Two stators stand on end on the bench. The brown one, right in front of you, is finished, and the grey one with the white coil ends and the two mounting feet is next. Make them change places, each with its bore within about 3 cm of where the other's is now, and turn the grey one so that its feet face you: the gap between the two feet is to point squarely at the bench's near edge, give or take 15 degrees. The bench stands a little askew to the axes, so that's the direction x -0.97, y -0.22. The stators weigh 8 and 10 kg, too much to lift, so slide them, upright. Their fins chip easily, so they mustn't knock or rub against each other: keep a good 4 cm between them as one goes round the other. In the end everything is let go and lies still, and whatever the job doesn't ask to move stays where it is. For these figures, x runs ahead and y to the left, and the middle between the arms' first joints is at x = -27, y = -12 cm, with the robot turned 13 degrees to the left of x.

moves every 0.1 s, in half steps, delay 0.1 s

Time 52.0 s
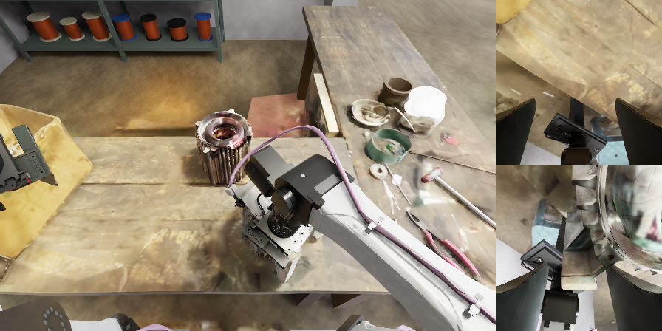C553 R519635293489599506565503576064 L394602310473587542582498557087

R523508530510506481500
R520506528509504483500
R514504525509502487500
R505502518505500494500
R501502514504500496500
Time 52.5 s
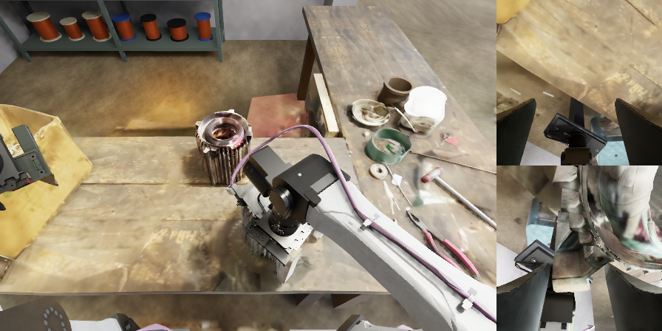C553 R521636295494599508566498575061 L394602310473587542582498557087

R499502512
R499502512
R499500510
R499498508
R498496506
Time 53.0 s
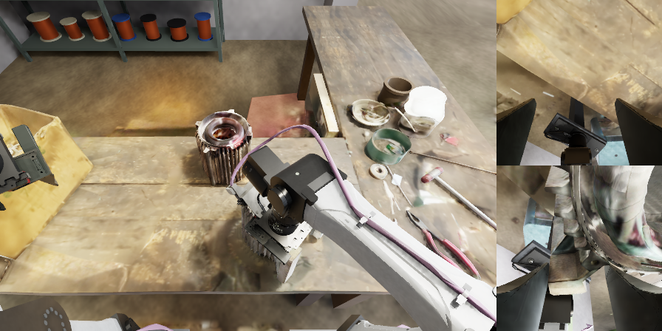C553 R521636295496600509566496575061 L394602310473587542582498557087

R496496504
R496496504
R498498504
R498498502502500500514
hold
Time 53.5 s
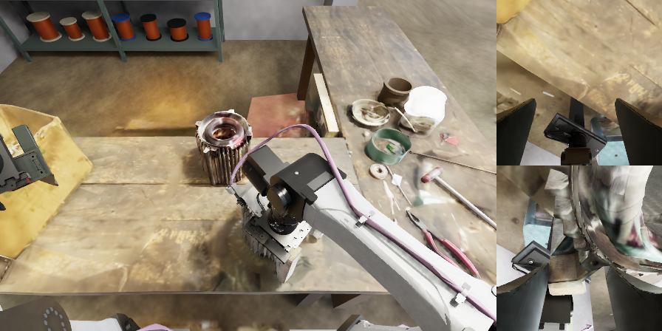C553 R521636296496600509566496575063 L394602310473587542582498557087

R500500504502500500495
R505500510506500498488
R504500506504500498492
hold
hold
